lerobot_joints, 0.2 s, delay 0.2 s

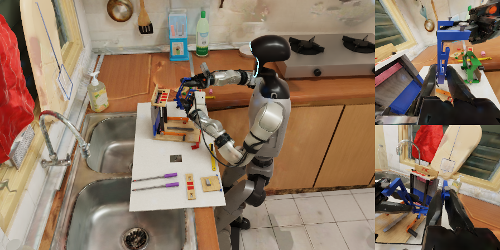R joints -11 -58 7 -32 49 18 -4, 346 -123 177, 88 46 6, 44 -88 18, 6. L joints -26 11 -20 -17 -3 27 -35, 329 -57 134, 52 -85 -8, -82 -47 -32, 15. Camera 143 1033 919, 12 -76 -64, -99 -16 0
{"right_j1.pos": -11.4, "right_j2.pos": -58.0, "right_j3.pos": 6.9, "right_j4.pos": -32.4, "right_j5.pos": 49.3, "right_j6.pos": 18.1, "right_j7.pos": -3.7, "right_grip.pos": 8, "left_j1.pos": -25.9, "left_j2.pos": 10.9, "left_j3.pos": -19.7, "left_j4.pos": -17.3, "left_j5.pos": -2.7, "left_j6.pos": 26.8, "left_j7.pos": -34.5, "left_grip.pos": 21}

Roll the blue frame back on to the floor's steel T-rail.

{"right_j1.pos": -11.4, "right_j2.pos": -58.0, "right_j3.pos": 6.8, "right_j4.pos": -32.4, "right_j5.pos": 49.3, "right_j6.pos": 17.9, "right_j7.pos": -3.7, "right_grip.pos": 39, "left_j1.pos": -25.8, "left_j2.pos": 11.0, "left_j3.pos": -19.8, "left_j4.pos": -17.2, "left_j5.pos": -2.6, "left_j6.pos": 26.7, "left_j7.pos": -34.1, "left_grip.pos": 0}
